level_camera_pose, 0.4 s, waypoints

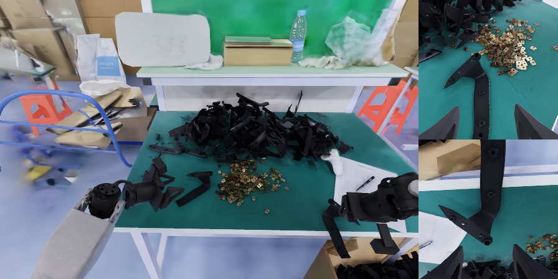R 403 525 340, 0 92 39, -100 -2 6, 49. L -104 510 428, 71 41 57, 60 6 -80, 54. Base. Camera 634, 0 61 79, 100 0 0
R601631335500592539400498506049 L474627357571541557560506420054 B500500500

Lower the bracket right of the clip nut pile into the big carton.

R601631335501592539400498506050 L474627357571541557561506421056 B519502502
